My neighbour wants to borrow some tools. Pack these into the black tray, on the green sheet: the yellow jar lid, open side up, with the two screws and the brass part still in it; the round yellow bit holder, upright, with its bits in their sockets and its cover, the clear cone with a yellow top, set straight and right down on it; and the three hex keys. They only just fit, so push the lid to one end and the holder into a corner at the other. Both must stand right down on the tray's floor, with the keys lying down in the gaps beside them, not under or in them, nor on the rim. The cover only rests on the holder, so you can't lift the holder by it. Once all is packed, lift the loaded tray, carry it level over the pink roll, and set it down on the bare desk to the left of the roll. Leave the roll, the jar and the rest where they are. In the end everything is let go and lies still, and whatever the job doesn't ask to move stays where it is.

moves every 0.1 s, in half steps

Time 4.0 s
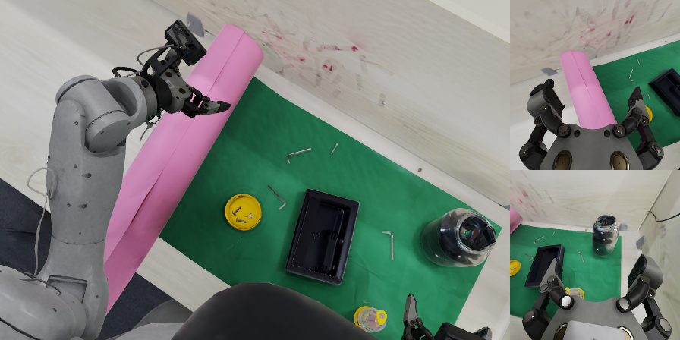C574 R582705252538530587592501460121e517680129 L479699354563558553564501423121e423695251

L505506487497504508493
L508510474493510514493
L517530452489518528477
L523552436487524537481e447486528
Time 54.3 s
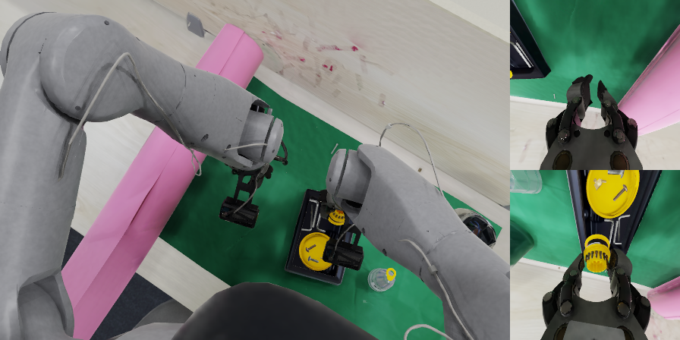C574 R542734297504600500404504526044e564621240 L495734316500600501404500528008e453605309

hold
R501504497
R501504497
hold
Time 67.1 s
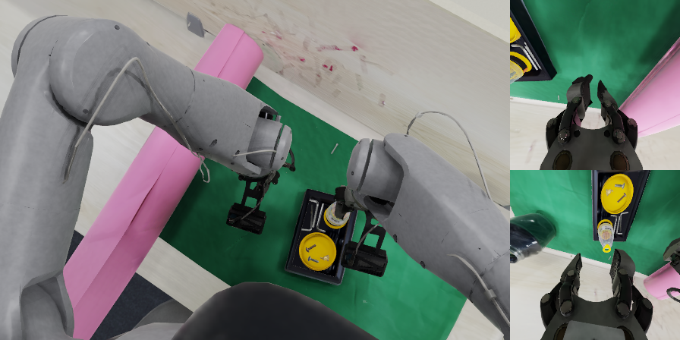C574 R549711291506600499403506526053e572605232 L500735311500600501404500528009e457606308

R602472425495502494500 L595512424499502498510
R605486419495502494500 L605520413499504498513
R603486422496502495500 L602526416499502498508
R579490442498502496500 L571534440498502501507e556550478
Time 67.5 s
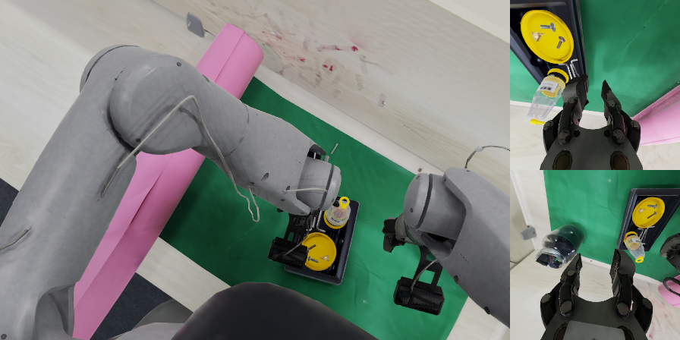C574 R568709276510599495404511526053e582598220 L519739296500600500404500529024e470613304

R554492461498504496500 L545536463
R525494482 L517524485
R511496495 L507508492
hold
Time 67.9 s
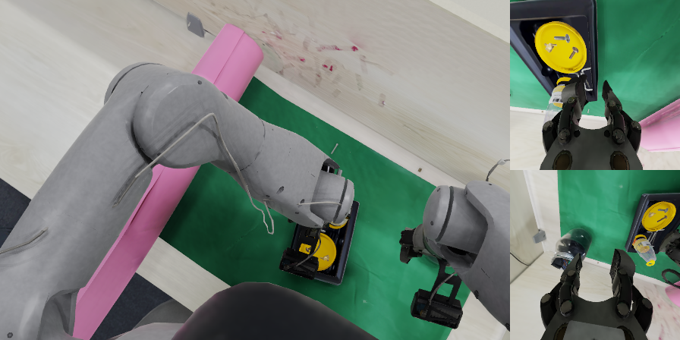C574 R573708273511599494404512527053e584597216 L523743293500600500404500529026e474619302

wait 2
L500512500
L500520500
L498522501
L499518503
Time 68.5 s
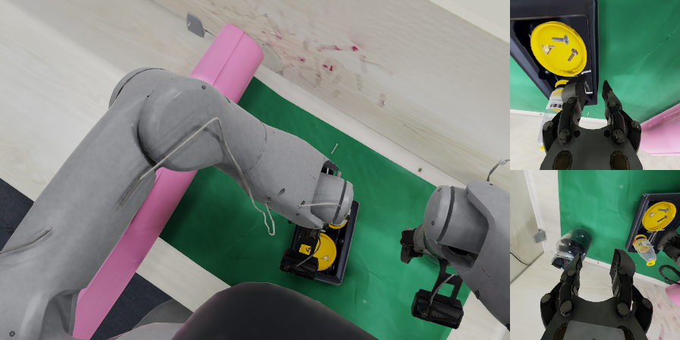C574 R573708272511599494404512527053e584597216 L523746293500600500404500529026e475621302

L498516501
L500516500
L500516500
L498516501e512502492
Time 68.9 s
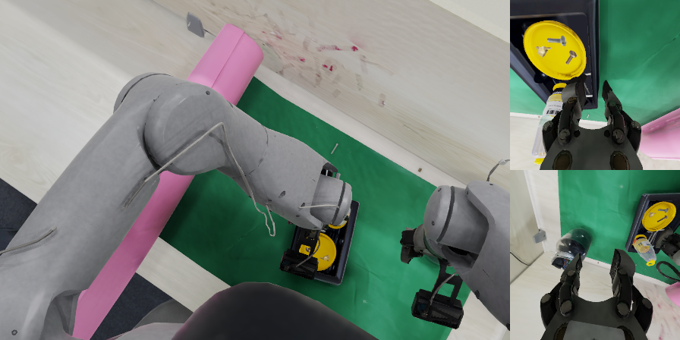C574 R573708272511599494404512527053e584597216 L523749293500600500404500529026e475623301

L498510501e510498493
L497502504500500500489
L501500502501500497489
L498500501500500500493
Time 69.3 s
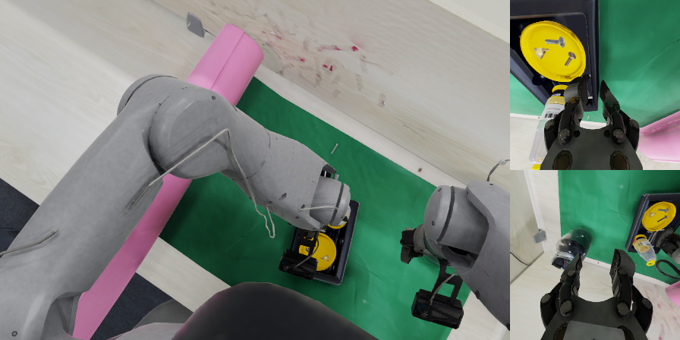C574 R573708272511599494404512527053e584597216 L523750293501600500404501529016e476623301

hold
hold
hold
hold
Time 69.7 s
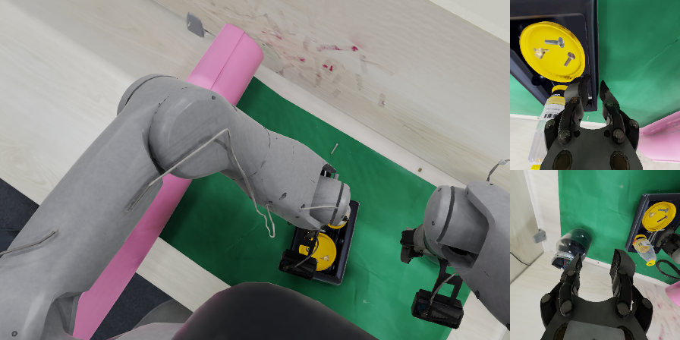C574 R573708272511599494404512527053e584597216 L523750293500600500404500529016e476623301

L501500502500500500485
L500500500500500500485
L500500500500500500489
L500500500500500500489
L500500500500500500489
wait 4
L500484500
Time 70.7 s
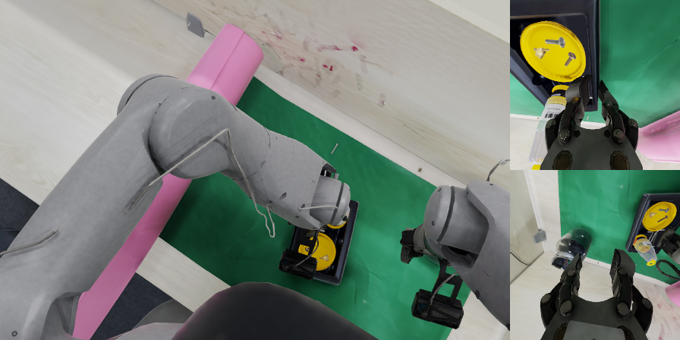C574 R573708272511599494404512527053e584597216 L523749293500600500404500529012e476622301

L500466500
L498436505
L495416509501496497490
L480398518501492497490
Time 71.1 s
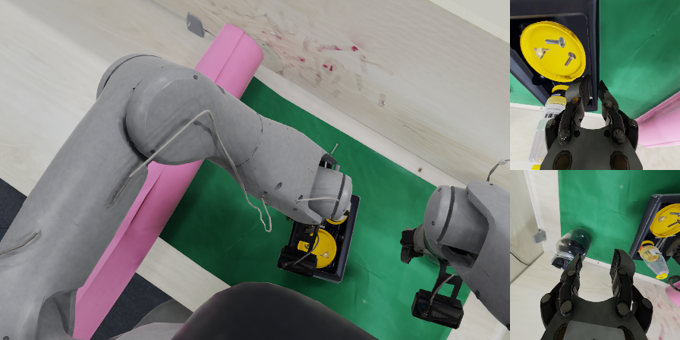C574 R573708272511599494404512527053e584597216 L521737294500600500404500528012e471612302

L466388525501490497490
L445398542502484499490
L430412549502480499490
L410438558500474500490
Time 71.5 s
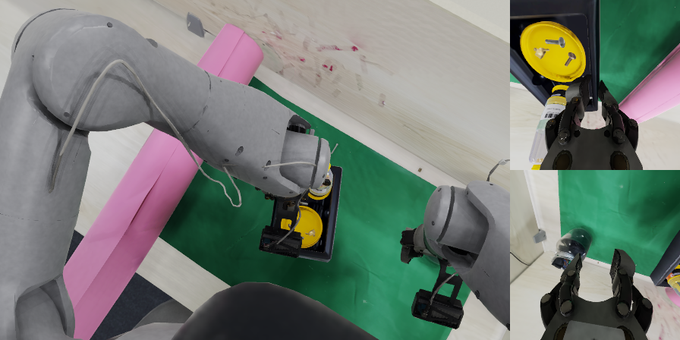C574 R573708272511599494404512527053e584597216 L508718302500600500401500516012e456596305

L403454562499472498490e404448504
L396472565500472500490e408462502
L394482566500472500490
L394488566500470500490
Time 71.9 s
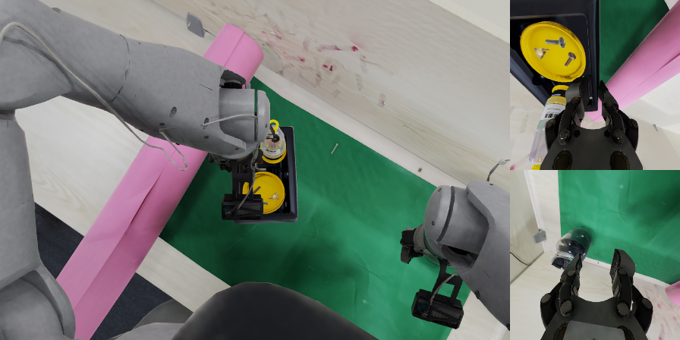C574 R573708272511599494404512527053e584597216 L487713315500600500400500496012e437590306

L396488565502470499490
L396488565502472499490
L393488564499472498490
L394490566499470498490
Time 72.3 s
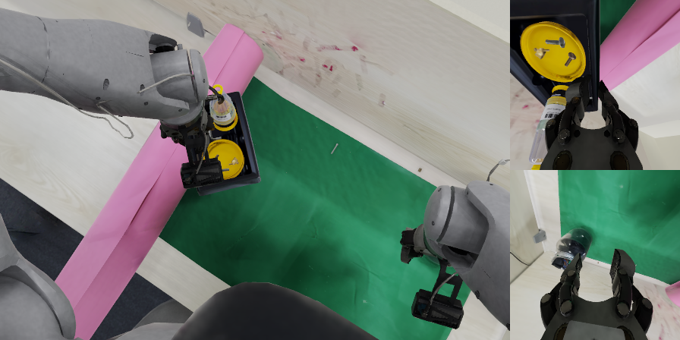C574 R573708272511599494404512527053e584597216 L466711328500600500403500476012e419589304

L395488568502470499490e441492479
L394488566500470500490e455492479
L393488569500470500490
L392490571502470499490
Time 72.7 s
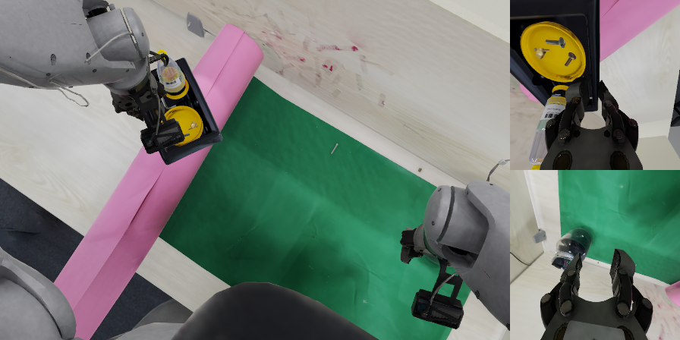C574 R573708272511599494404512527053e584597216 L444709341500600499410500456012e409589300

L393488569502470499490
L393492569503470501490
L393498569503472501490e488514503
L396516565500472500490e495528513
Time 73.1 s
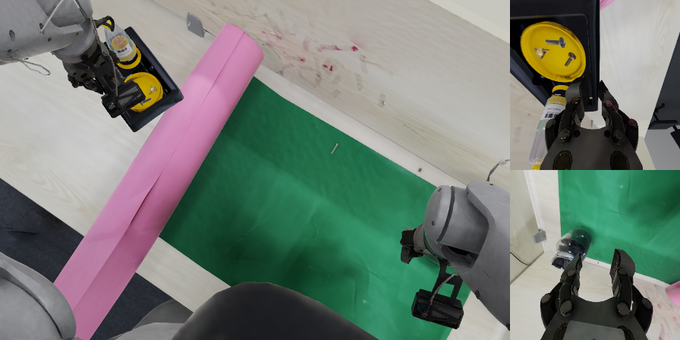C574 R573708272511599494404512527053e584597216 L424708355501600500421501439012e404592300

L395530563501472502490
L415554549500478500490
L438570536500484500490
L464596517498490501490
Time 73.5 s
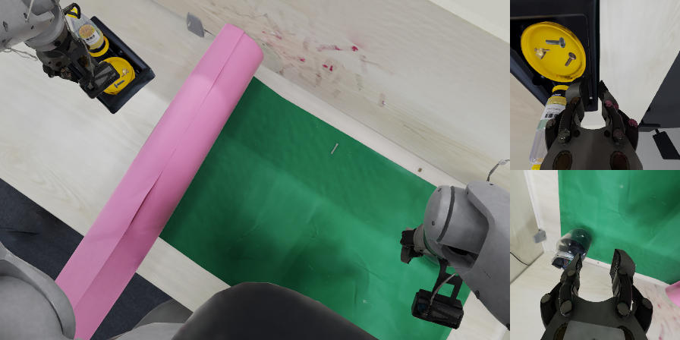C574 R573708272511599494404512527053e584597216 L408719365501600501430501429012e405604305

L479614508498494501490
L490618498
L494612496
L497588495
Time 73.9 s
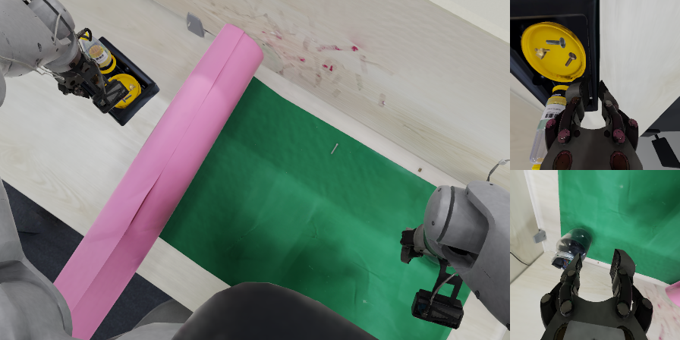C574 R573708272511599494404512527053e584597216 L407741365501600500431501427012e410620311

L497566495
L499542498
L502528499e500528500
L500520500
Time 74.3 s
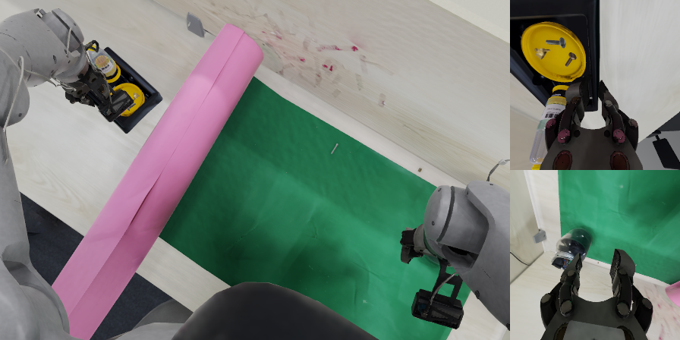C574 R573708272511599494404512527053e584597216 L407749365500600500431500428012e412627311

L500516500
L497510499
L502504499
hold
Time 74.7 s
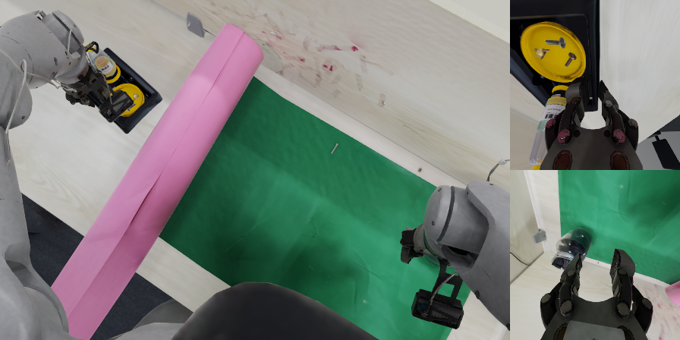C574 R573708272511599494404512527053e584597216 L406750365500600500431500427012e412629311

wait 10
L502504499500500500515
L502504499500500500515
L502502499500500500512
hold
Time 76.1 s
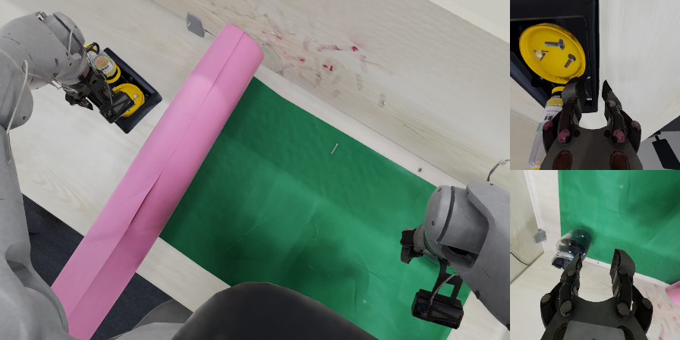C574 R573708272511599494404512527053e584597216 L406750365500600500431500427025e412629311

hold
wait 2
L500484500
L500468500
L498444501
